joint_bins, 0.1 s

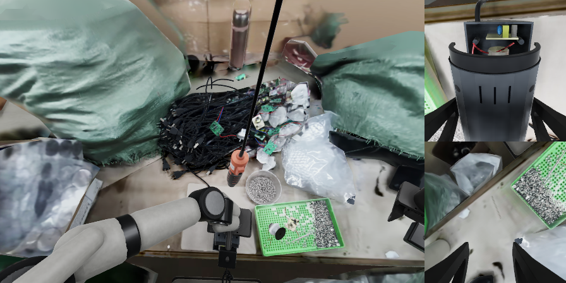R joints -69 60 -65 -53 2 -69 -93, 381 -419 233, -28 1 -96, 60 78 -17, 43. L joints -75 14 -93 -78 -29 -30 -53, 385 -27 86, -1 0 -100, 9 100 0, 69. Camera 296 8 788, 46 3 -89, 3 -100 -2

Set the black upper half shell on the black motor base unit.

128 128 128 128 128 128 128 124 128 128 128 129 128 128 128 81
